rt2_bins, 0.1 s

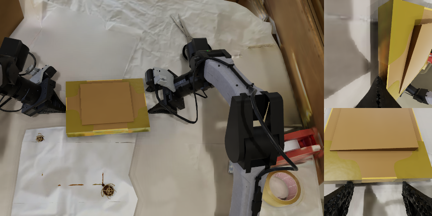R 426 -145 40, -4 72 -69, 100 1 -5, 70. L 407 102 28, -9 -71 -70, 9 -71 70, 0. Camera 5 -12 857, 43 -18 -89, -8 -98 16

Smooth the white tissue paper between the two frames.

0 122 131 129 128 129 128 65 122 131 129 129 129 128 255
